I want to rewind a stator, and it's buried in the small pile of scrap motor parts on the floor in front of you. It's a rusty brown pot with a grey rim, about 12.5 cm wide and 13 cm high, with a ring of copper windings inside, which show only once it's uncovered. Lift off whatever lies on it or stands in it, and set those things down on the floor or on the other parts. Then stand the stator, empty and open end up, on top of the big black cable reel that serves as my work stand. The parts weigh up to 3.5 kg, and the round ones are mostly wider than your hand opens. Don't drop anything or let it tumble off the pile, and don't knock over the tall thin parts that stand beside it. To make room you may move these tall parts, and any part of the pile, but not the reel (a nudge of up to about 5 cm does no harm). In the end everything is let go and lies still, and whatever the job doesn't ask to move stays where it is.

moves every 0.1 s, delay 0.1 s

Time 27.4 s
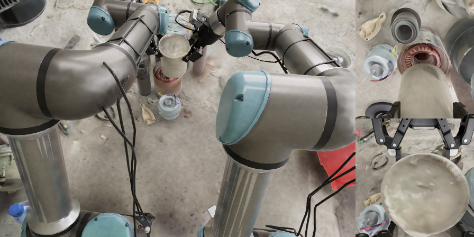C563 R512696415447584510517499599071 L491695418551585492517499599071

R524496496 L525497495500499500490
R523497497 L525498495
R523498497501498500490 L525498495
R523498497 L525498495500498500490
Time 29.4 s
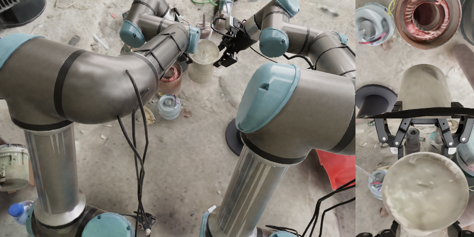C563 R540698411447585507511499599065 L518697413552586496511499599066

R515516498500498501490 L521517495
R514516498 L520517495
R513517498500498501490 L519518495500499500490
R513517499 L519518496
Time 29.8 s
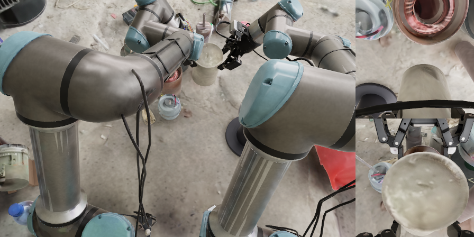C563 R544702410447585506510499600065 L522701412552585497509498600066

R512518499501498501490 L519519496
R512517499 L518518496500499500490
R512518499501498500490 L518519495
R512518499 L518519495500498499490
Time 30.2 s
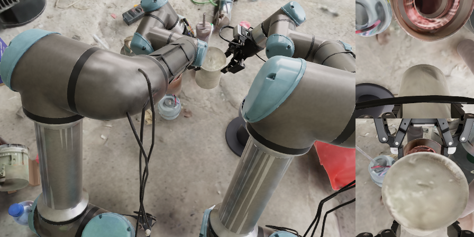C563 R548707410447584506509499600065 L526706412552586497508498600066

R512518499500498500490 L519519495
R512517499 L518519495
R512518498 L519518495
R512518498 L519518496
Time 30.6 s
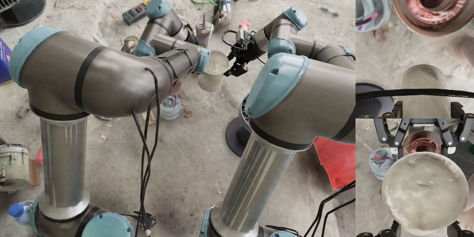C563 R551711410447585505507499600064 L529710411552585499506498600066

R512518498 L519519496
R512517498 L519518496
R512518498 L519518496
R512518498 L519519496
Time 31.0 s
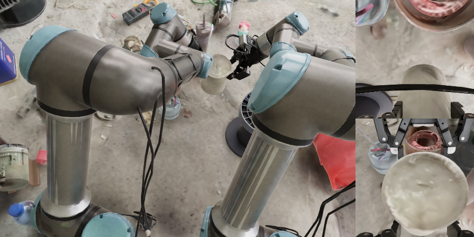C563 R555716409447585505507499600064 L533715410552585499506498600066

R512518498 L519519496
R512518498 L518518496
R511517498 L518518496
R510516498 L517517496
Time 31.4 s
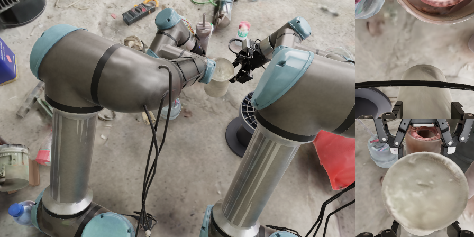C563 R558720409447585505507499600064 L536720410552585499506498600066

R510515498 L516516496
R509514498 L515515496
R508513499 L514513496
R506510499 L512511496
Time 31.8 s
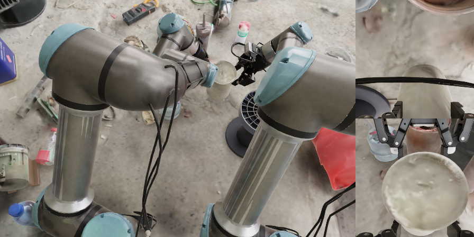C563 R561724408447585505507499600064 L539724409552585499506498600066

R505509499 L511510497
R504509500 L510510497
R503508500 L510509497
R502508500 L509509497
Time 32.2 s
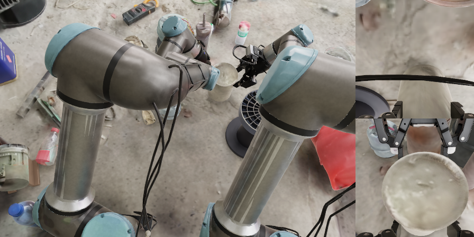C563 R563727408447585505507499600064 L541726409552585499506498600066

R502507500 L508508497
R501507500 L508507497
R501506500 L507507497
R501505500 L507506497
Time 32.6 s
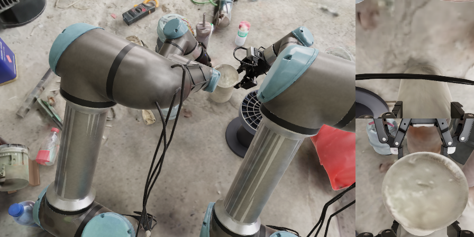C563 R564729408447585505507499600064 L542728409552585499506498600066

R501504500 L507505497
R500504500 L507505497
R500503500 L507504498
R500503500 L506504498
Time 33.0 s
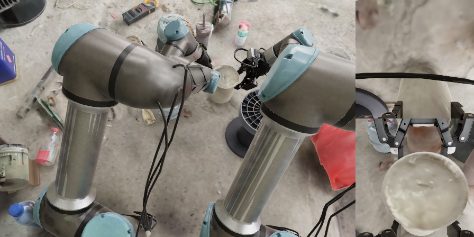C563 R565731407447585504507499600064 L543730409552585499506498600065

R499503500 L506504498
R499503500 L506503498
L506502498
R499501501 L505502498
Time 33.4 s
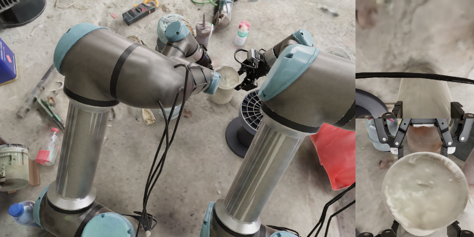C563 R565732407447585504507499600064 L543731409552585499506498600065

R499502501 L505502498
R499502501 L505503498
R499502501 L505503498
R499502501 L506503498
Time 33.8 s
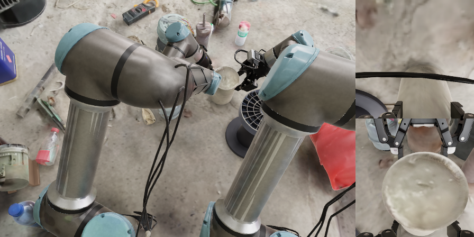C563 R566733407447585504507499600064 L543732408552585499506498600065

R499502501 L506503498
R499502500 L505502498
L505501498
R498500500 L505501498
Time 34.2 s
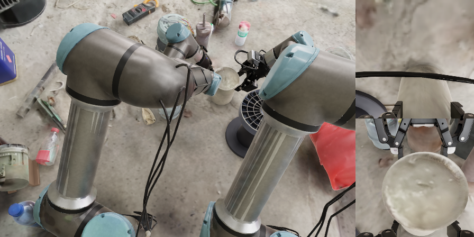C563 R566733407447585504507499600064 L544732408552585499506498600065

R498499501 L504500498
R498499501 L504500498
R497499501 L504499498
R497499501 L504499498
R497498501 L504499498
R497498501 L504499498
R498498501 L504499498
R498498501 L504499498
R497498501 L504499498
R497498501 L504499498
R497498501 L504499498
R498498501501499501524 L504499498499500500523
R498498501501499501524 L503499498499500500523
R499498501501499501524 L502499498499500500523
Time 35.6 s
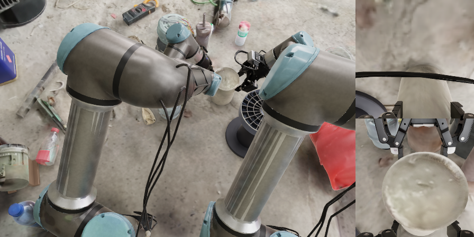C563 R566734407447585505507499600064 L544733408552585499506498600065

R500497501500499501524 L501498498499500500523
R502495501500500501522 L500495499500500500522
R505493500500500500507 L496492501500500500505
R507489500 L494487502
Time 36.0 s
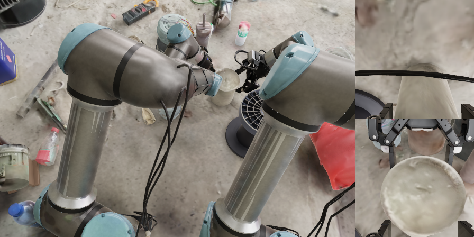C563 R566733407446584504506499600088 L545733408552585498506499600088

R508484500 L492483502
R509479500 L492480501
R510477500 L491477501
R510476500 L492476501
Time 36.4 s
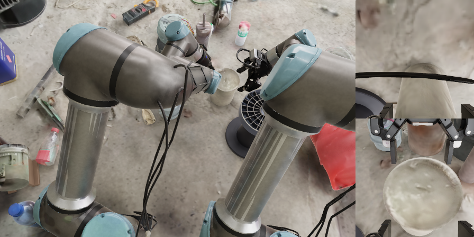C563 R567730407446584504506499600088 L543730408552585498506499600088

R510476500 L492475501
R509476500 L492475501
R509475500 L492475501
R508475500500500500460 L492475501
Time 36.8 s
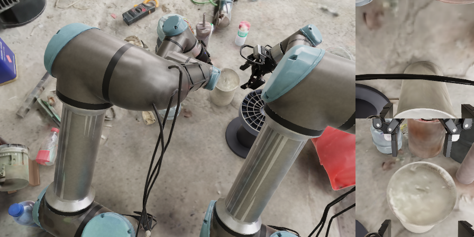C563 R569725407446584504506499600088 L541725408552585498507499600088

R508475500500500500460 L493475502
R507480500500500500460 L494480502
R505486500 L496485502
R504491500501500500460 L498490501
